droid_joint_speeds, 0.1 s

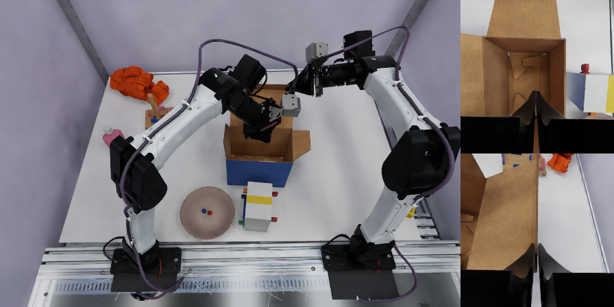R joints 5 106 98 -44 -68 -66, 426 -120 264, 16 95 -28, 95 -7 29, 2. L joints -42 111 112 -63 36 43, 277 -50 221, -10 -70 -71, -100 8 6, 0. Camera -137 47 855, 50 1 -86, -1 -100 -2

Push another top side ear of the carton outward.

[0.00, 0.00, 0.00, 0.00, 0.00, 0.00, 1.00, 0.10, 0.07, 0.33, -0.61, -0.35, 0.30, 1.00]
